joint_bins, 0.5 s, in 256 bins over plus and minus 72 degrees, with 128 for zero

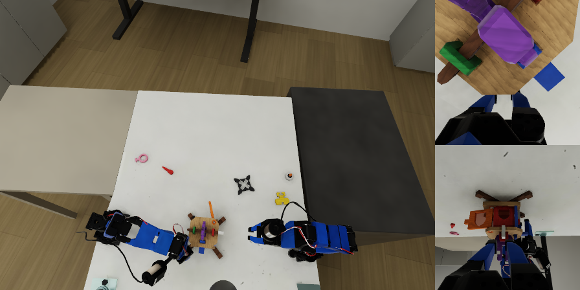R joints 12 -66 48 61 93, -6 -127 143, 0 74 -67, -100 0 0, 15. L joints 6 25 -13 78 -31, -58 67 40, 0 -1 -100, -73 -69 1, 21. Camera -90 -19 824, 47 2 -88, 8 -100 2

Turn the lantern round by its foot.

128 128 128 128 128 32 128 129 129 126 128 48
